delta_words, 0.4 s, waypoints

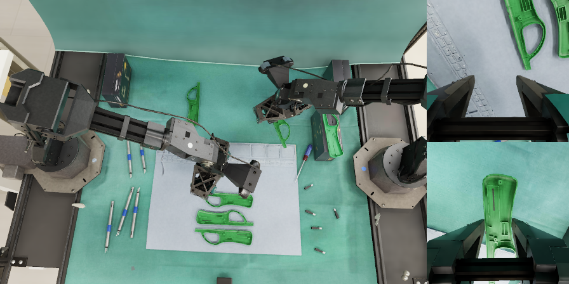R 179 822 379, -6 98 20, 95 0 30, 30. L -11 821 196, 1 100 0, -38 0 -92, 48. Camera 890, 0 94 33, 100 0 0

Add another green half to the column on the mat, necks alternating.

R left 27 up 1 near 94 ccw 35 tipleft 1 close 11 L left 61 up 11 away 105 cw 30 open 1
